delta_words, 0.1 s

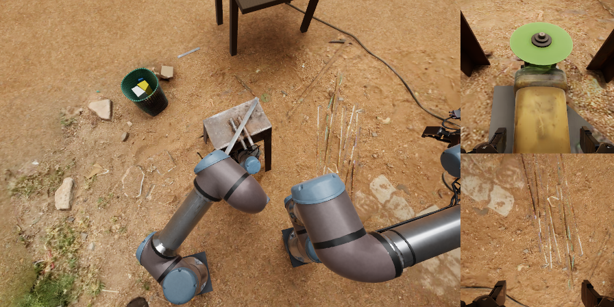R 714 767 307, 13 92 38, -90 -6 44, 88. L 34 1314 465, -24 80 56, 90 -3 43, 86. Camera 930, 0 95 32, 100 0 0

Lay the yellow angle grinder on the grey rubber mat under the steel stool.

R right 0 tipaway 0 L right 6 up 19 near 14 tipaway 0 open 1
